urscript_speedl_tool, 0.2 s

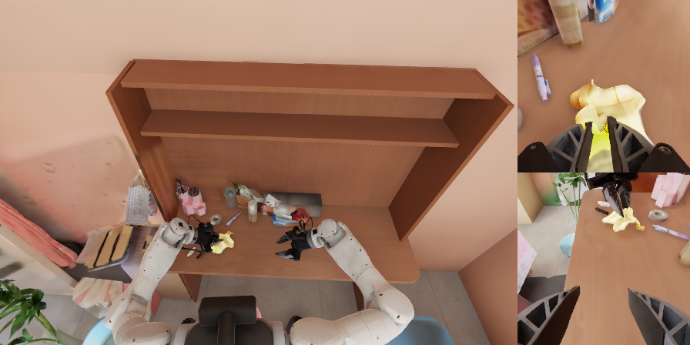R 96 1065 545, -78 62 6, 8 0 100, 49. L -173 1127 622, 66 71 27, 38 0 -93, 12. Camera 1170, 0 73 68, 100 -1 0

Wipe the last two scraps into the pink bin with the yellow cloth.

speedl(in_tool([0.000, 0.000, 0.000, 0.00, 0.00, 0.00]), a=5) # right
rq_move(95) # right
speedl(in_tool([-0.062, -0.107, -0.057, -0.04, -0.01, 0.04]), a=5) # left
rq_move(255) # left
